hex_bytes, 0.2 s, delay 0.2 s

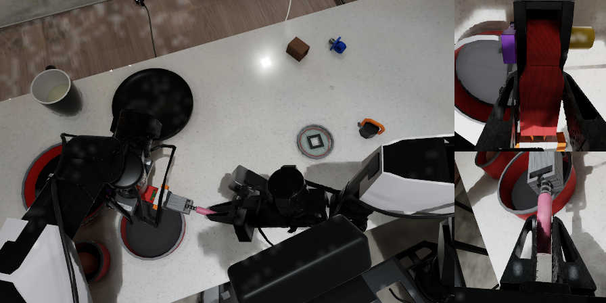R -24 622 80, -91 42 2, 26 50 83, 12. L -187 621 128, -20 98 5, 29 1 96, 34. Camera 718, 0 95 32, 100 0 0

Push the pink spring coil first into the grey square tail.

820801838800800800FFF800800800800800800FFF
